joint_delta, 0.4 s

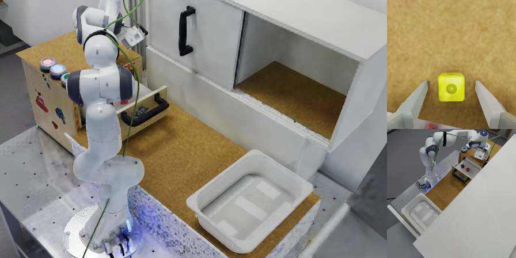R joints 38 -2 11 -103 13 108 -11, 469 -349 256, 26 5 -96, 21 -98 1, 72. Camera -920 620 1294, 49 -58 -65, -73 -68 5

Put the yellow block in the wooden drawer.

R500500500500500500500471
